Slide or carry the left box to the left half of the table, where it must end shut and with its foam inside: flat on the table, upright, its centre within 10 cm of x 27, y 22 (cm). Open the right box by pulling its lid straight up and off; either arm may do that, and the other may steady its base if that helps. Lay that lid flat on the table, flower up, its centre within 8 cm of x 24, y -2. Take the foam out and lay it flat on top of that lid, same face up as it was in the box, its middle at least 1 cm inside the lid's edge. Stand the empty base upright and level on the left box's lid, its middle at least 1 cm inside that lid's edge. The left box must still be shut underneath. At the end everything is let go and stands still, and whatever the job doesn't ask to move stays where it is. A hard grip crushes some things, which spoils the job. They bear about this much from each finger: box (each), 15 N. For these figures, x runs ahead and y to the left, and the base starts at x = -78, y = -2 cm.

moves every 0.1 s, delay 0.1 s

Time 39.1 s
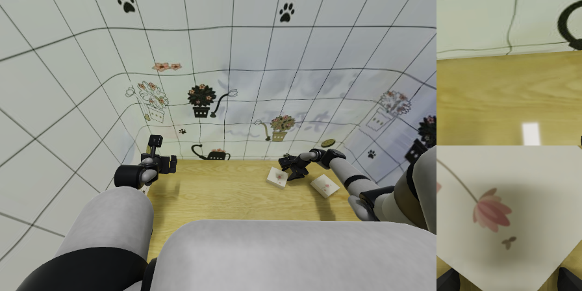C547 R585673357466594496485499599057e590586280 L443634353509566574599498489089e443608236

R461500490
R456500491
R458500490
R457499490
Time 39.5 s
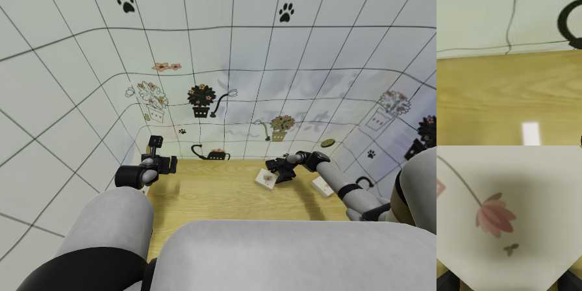C547 R568674354466594496485499599057e591591273 L443634353509566574599498489089e444608236

R453499491
R451500491
R448498493
R446497494
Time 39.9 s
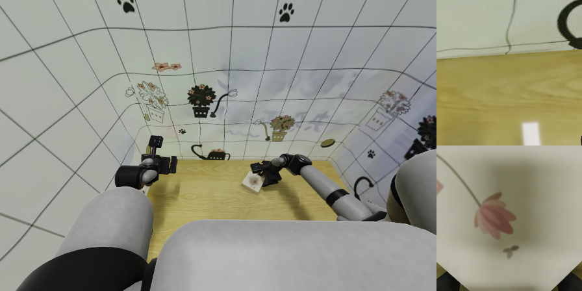C547 R550675350467594494485501599058e588595270 L443634353509566574599498489089e444608236

R447496494
R447496495
R447496495
R449496497
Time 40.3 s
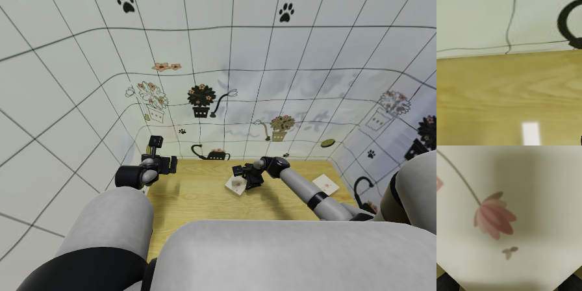C547 R529675346468594493485502599058e580598270 L443634353509566574599498489089e444608236

R451496497
R462496499501502501500
R474497499
R490498502
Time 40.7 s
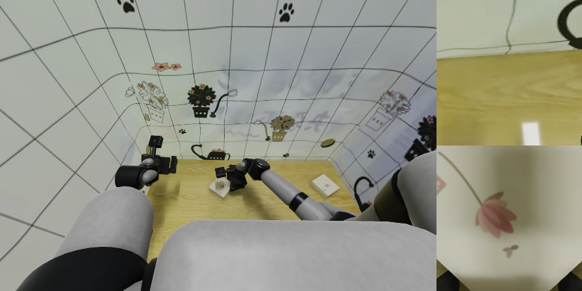C547 R512674344466594493485502599058e572601272 L443634353509566574599498489089e444608236

R497498502
R500499502
R501499502
R500499502
R500499502
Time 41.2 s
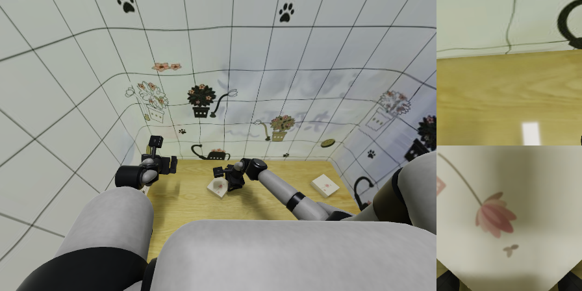C547 R510674344466594494486501599058e571601272 L443634353509566574599498489089e444608236

hold
R500498501
R500498501
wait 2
R507490501500500500532
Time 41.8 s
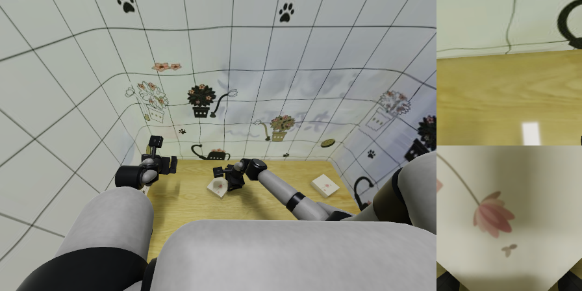C547 R510674345466594494486501599058e572601272 L443634353509566574599498489089e444608236

R515482502500500500532
R525474503500500500520
R536474503
R548480502500498496500
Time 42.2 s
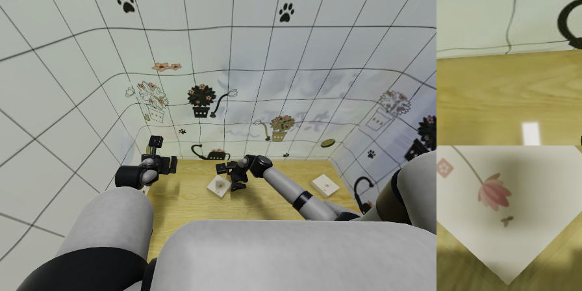C547 R515667346465594496486500599088e577599271 L443634353509566574599498489089e444608236

R555486500501496494500
R565494497501494493500
R571496497501493494500
R575497497501493493500
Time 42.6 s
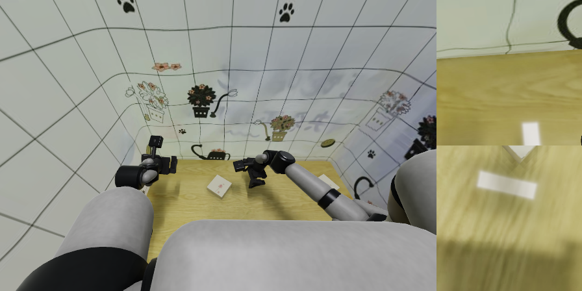C547 R537663346471596496482498598088e590593268 L443634353509566574599498489089e444608236

R574497497501493493500
R571497496501493493500e531470494
R572497498502494493500e528469495
R575496498502494493500
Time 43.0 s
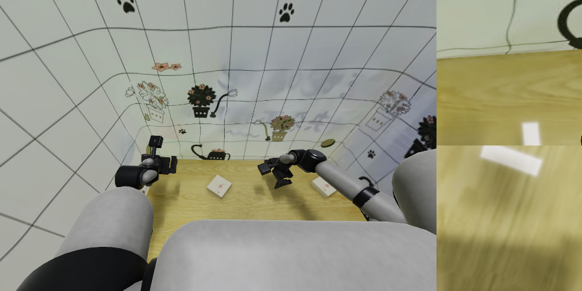C547 R564662345480598495473499596088e602584265 L443634353509566574599498489089e444608236

R575494500502493493500
R573494499502493493500
R571495499502494493500
R572494499502494493500
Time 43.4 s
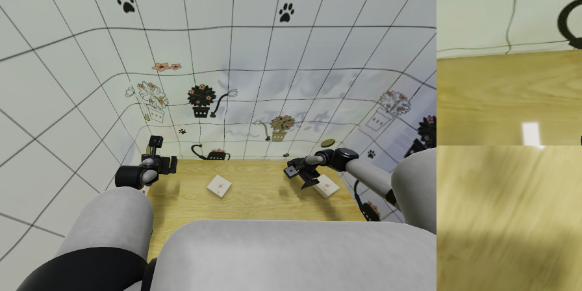C547 R593662344489599497464499593088e609575264 L443634353509566574599498489089e444608236

R572494500502494493500
R565493500502494494500
R555493501502495495500
R535494503502496497500
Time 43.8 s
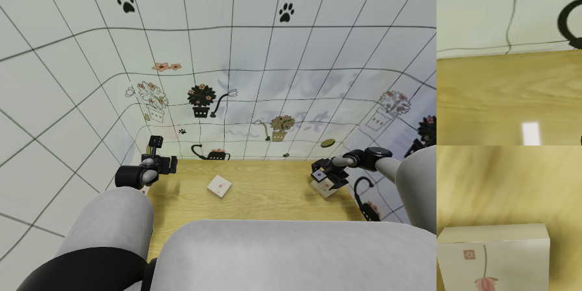C547 R622661342499600498457501590088e611571266 L443634353509566574599498489089e444608236

R521496504502497499500
R507496504
R501496503
R498496502
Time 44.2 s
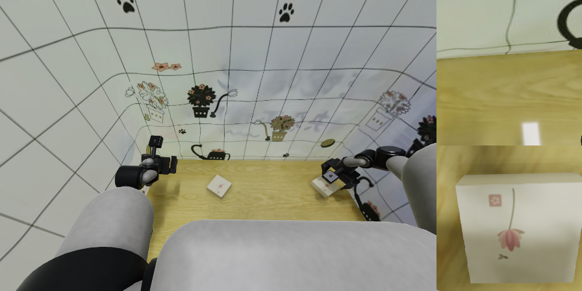C547 R631661342501600499455501589088e609570269 L443634353509566574599498489089e444608236

R498496502
R498496502
R499496502
R499496502
R500497502
hold
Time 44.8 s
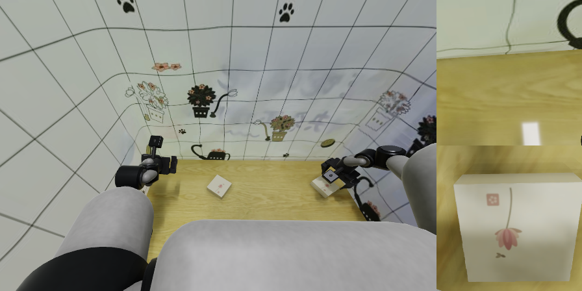C547 R631660342501600500454501589088e609570269 L443634353509566574599498489089e444608236

hold
hold
hold
R500501500501500501500
R501504499503500502500
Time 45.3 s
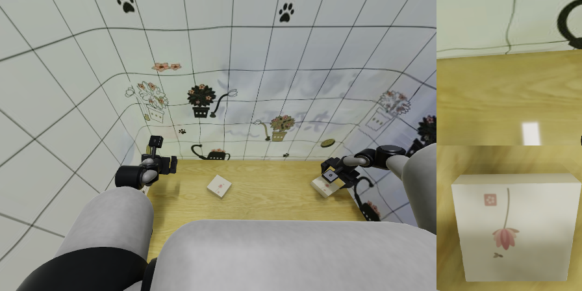C547 R630660343501600500454500589088e609571269 L443634353509566574599498489089e444608236

R501506497503500502500
R502507495503500502500
R502509493503500502500
R504508494502500501500
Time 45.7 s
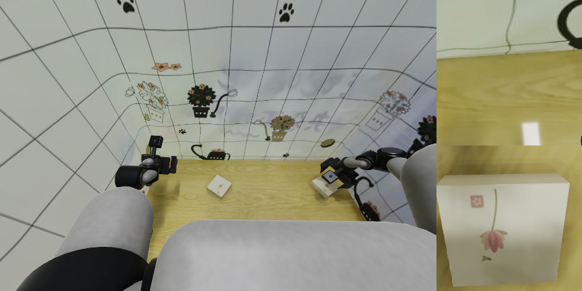C547 R630662344497600507453493588088e609572269 L443634353509566574599498489089e444608236

R503508494502500501500
R503507496503500502500
R500508495503500502500
R501509495
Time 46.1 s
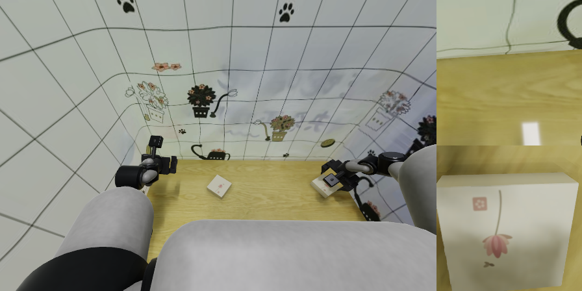C547 R631664343495599512453487587088e609573268 L443634353509566574599498489089e444608236

R501509495500500501500
R501507498
R500505501
R499504502
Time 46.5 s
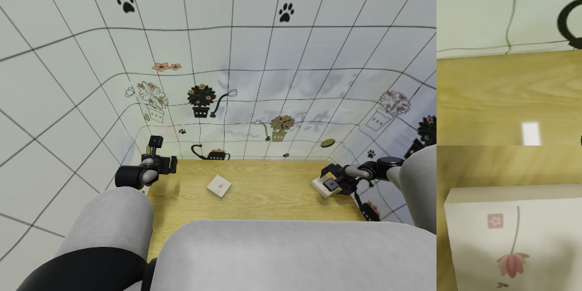C547 R631668341494599512453487587088e607575269 L443634353509566574599498489089e444608236

R499505500
R498503502
R497501505
R497499506
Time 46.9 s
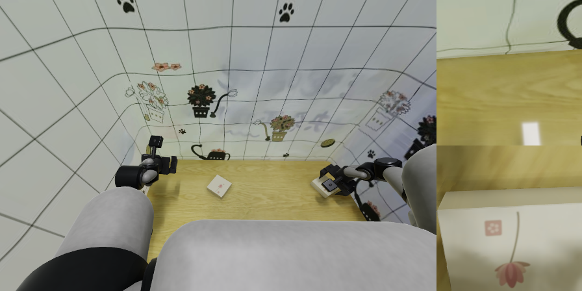C547 R631670342494599512453487587088e605576271 L443634353509566574599498489089e444608236

R497498506
R497499504
R497499504
R498500504
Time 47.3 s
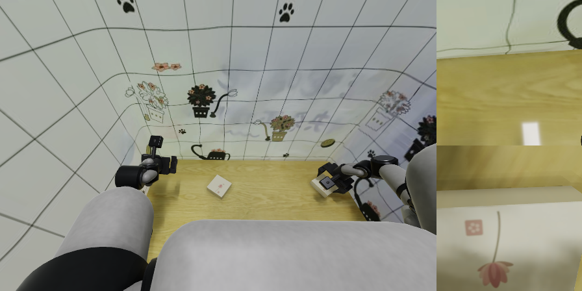C547 R629670345494599513453486587088e604576274 L443634353509566574599498489089e444608236

R498502503499500499500
R496502504498500499500
R496503504
R497502504498501499500
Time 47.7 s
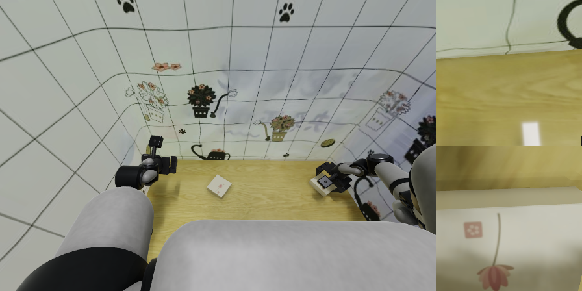C547 R629671346495599511452488587088e601576277 L443634353509566574599498489089e444608236

R496502505498500499500
R497504504496500498500e487501517
R496506503494500498500
R496510501493500497500
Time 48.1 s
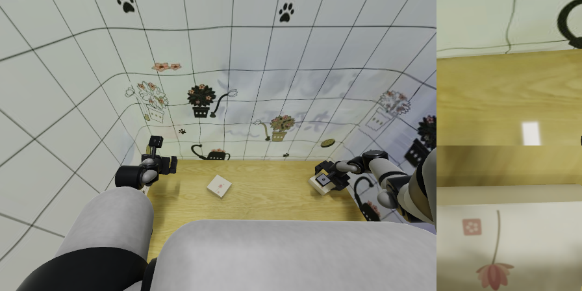C547 R629671348498600508453492588088e597575283 L443635353509567574599499489089e443608236

R498513500493500496500
R497512496494500498500 L501498501
R498509496497500500500
R501504496
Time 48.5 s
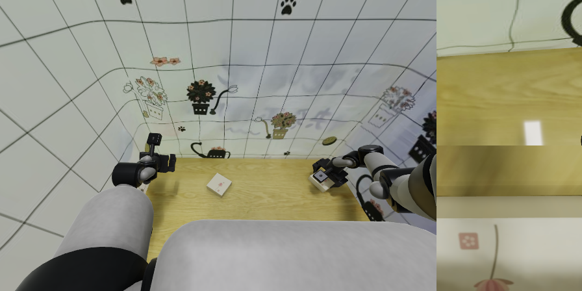C546 R632667350500600502453499588089e599571288 L446629355509567574599499489089e447606238

R502502496498500499496
R502503496
R502502496e504497499
R501503497499500499507e504498499
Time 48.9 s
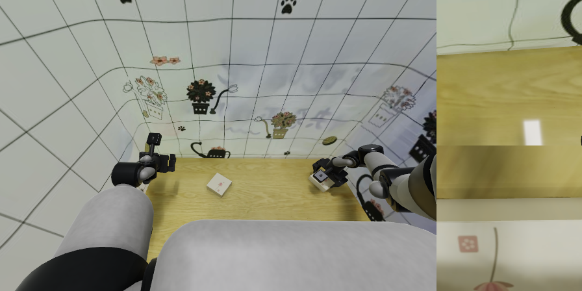C546 R632667350501600501453499588088e599571288 L446629355509567574599499489089e447605238

R502503497e504498499
R501502499
R502502498
R502502498
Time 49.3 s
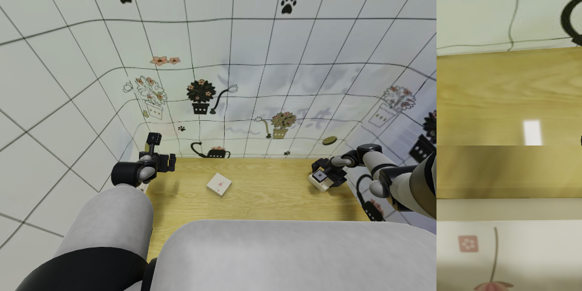C546 R630667350501600500451500587088e599571288 L446628355509567574599499489089e447605239

R503502498
R502502499e503504497
R501502499
R502503498
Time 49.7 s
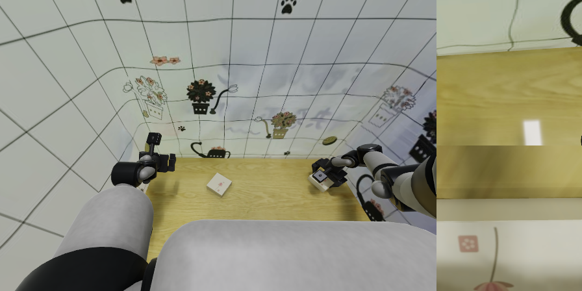C546 R631667350500600501452500588088e599570288 L446628355509567574599499489089e447605239

hold
R500502499
R497502500
R496502501
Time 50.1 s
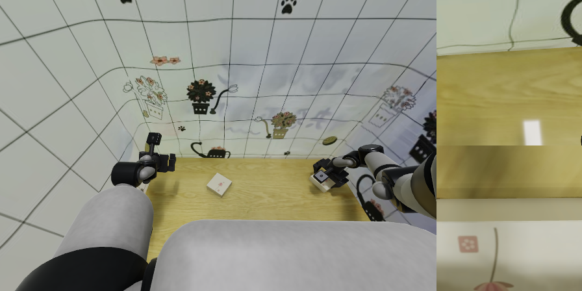C546 R632667350501600500452500588088e600570287 L446628355509567574599499489089e447605239

R498502501
R499502500
R500502499
R499502500
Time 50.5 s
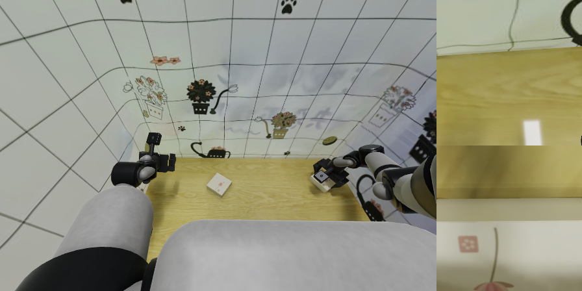C546 R632667350501600500453500588088e600570287 L446628355509567574599499489089e447605239

hold
hold
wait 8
R500498500500500501509
R499496500
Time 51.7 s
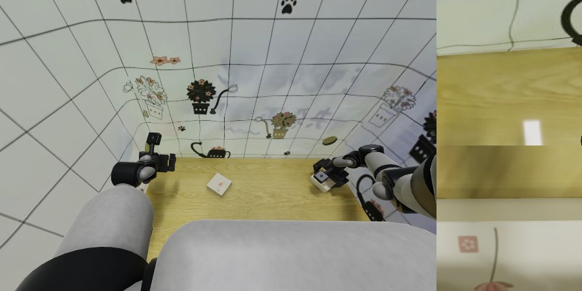C546 R632667350501600500453501588088e600570288 L446628355509567574599499489089e447605239

R501493500
R504491501
R509488504502502499500
R510487505502502499500
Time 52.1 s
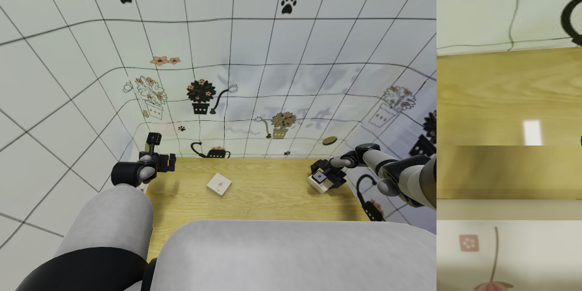C546 R629667348499600497451502587088e600565290 L446628355509567574599499489089e447605239

R507487507503502499500
R505488506503501499500
R505487506503501500500
R501487510503501501500
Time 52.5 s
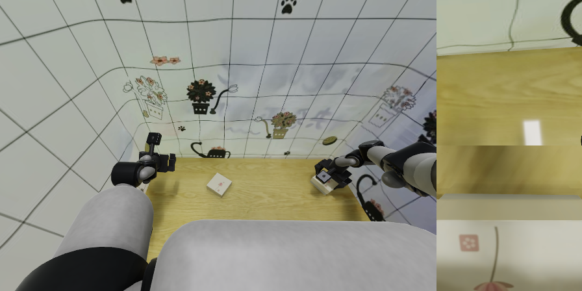C546 R632663347502600497452504588088e599560293 L446628355509567574599499489089e447605239

R499489508
R499491505
R499494505
R498495507
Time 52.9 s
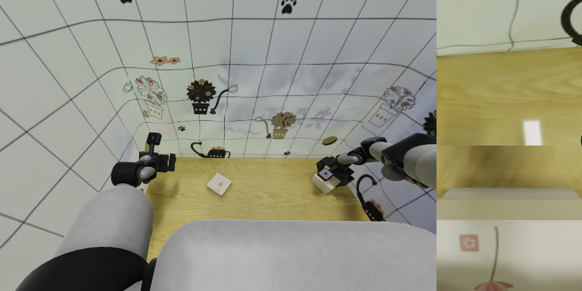C546 R633660347502600497453503588088e597557295 L446628355509567574599499489089e447605239

R498497506
R498497506
R499498505
R499498504
R500498503
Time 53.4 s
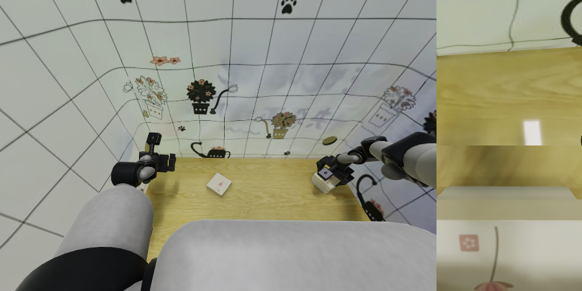C546 R632660348502600498453502588088e597556295 L446628355509567574599499489089e447605239

R501499502
hold
R500502499
hold
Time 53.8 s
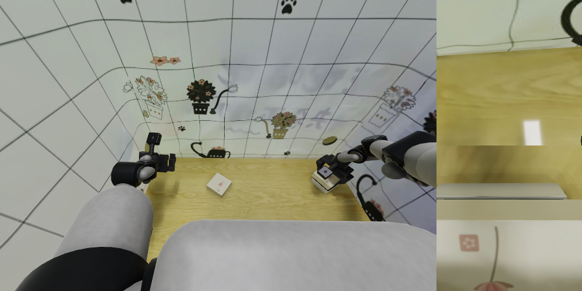C546 R632659349501600499453501588088e597556295 L446628355509567574599499489089e447605239

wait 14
R501501501e500501500
R504500504502501499500e503502497
R507501506502501498500e507505493
R512498510503502497500e512507489
R518495509503503495500e516506485
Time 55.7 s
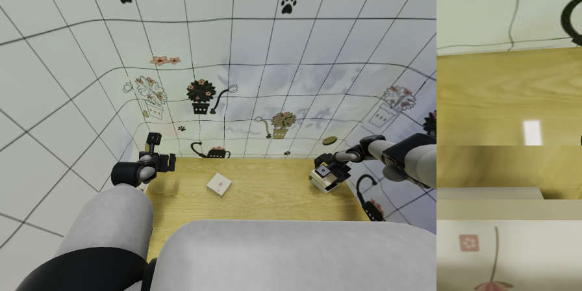C546 R631659352500600503453497588088e598557294 L446628355509567574599499489089e447605239

R519494507503503495500e519506481
R515495504502502496500e520508479
R511494502502503497500e520507477
R507493498501503497500e520504476
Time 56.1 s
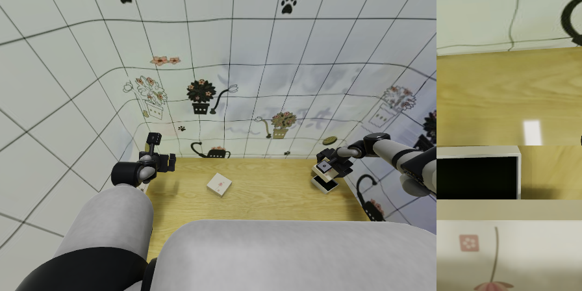C546 R634655357504600508454494589088e605559287 L446628355509567574599499489089e447605239

R502493494500502498500e520502476
R497494489498501499500e518502476
R492496485496501499500e517501477
R488496483496501500500e515499478
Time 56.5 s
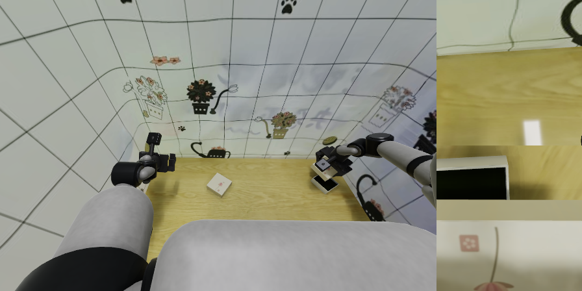C546 R630652356503600509456494589088e612559278 L446628355509567574599499489089e447605239

R487496482496500500500e513497480
R488497480495500500500e511497483
R489499481495500500500e509498486
R493499485495500499500e506498490
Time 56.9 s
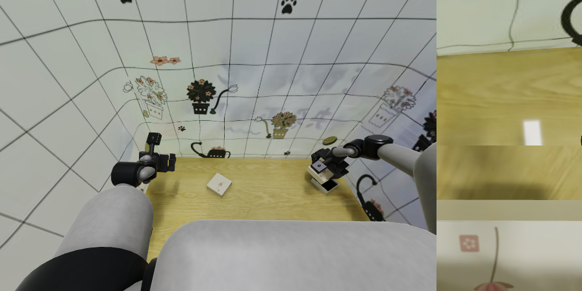C546 R621650350500600504455496589088e616558271 L446628355509567574599499489089e447605239

R499499490497500499500e504499494
R504499496e502500497
R506500498
R505500500
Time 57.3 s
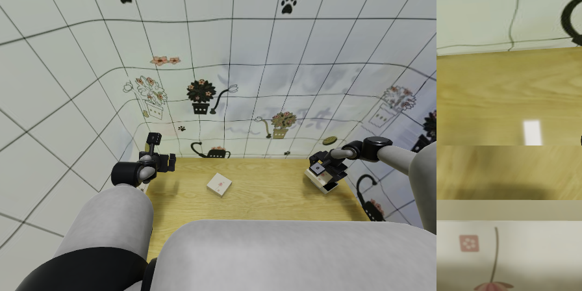C546 R618650347498600500455499589088e617557269 L446628355509567574599499489089e447605239

R505499500
R505499500
R506499501
R505500501
R503501500
